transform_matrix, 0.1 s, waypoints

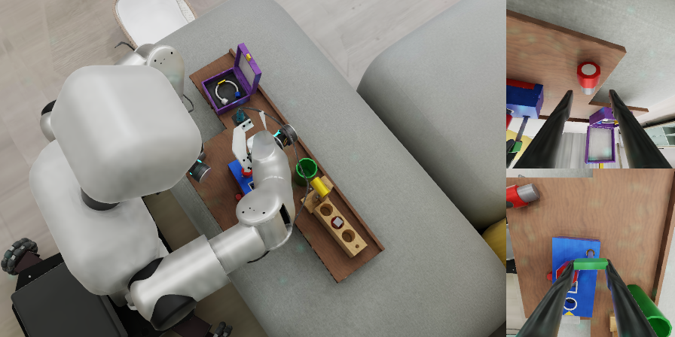R 291 25 136, -2 35 -94, 100 7 0, 31. L 164 106 93, 33 12 -94, -36 93 0, 41. Camera 101 -280 1145, 16 26 -95, 85 -53 0
right matrix: -0.063 0.998 -0.024 0.291 0.936 0.067 0.345 0.025 0.346 0.000 -0.938 0.136; gripper: 0.031
left matrix: -0.874 -0.361 0.325 0.164 -0.339 0.933 0.125 0.106 -0.349 -0.001 -0.937 0.093; gripper: 0.041

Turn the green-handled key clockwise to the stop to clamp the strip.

right matrix: 0.257 0.962 0.095 0.290 0.902 -0.274 0.333 0.025 0.346 0.001 -0.938 0.136; gripper: 0.000
left matrix: -0.873 -0.363 0.325 0.164 -0.341 0.932 0.125 0.105 -0.349 -0.001 -0.937 0.094
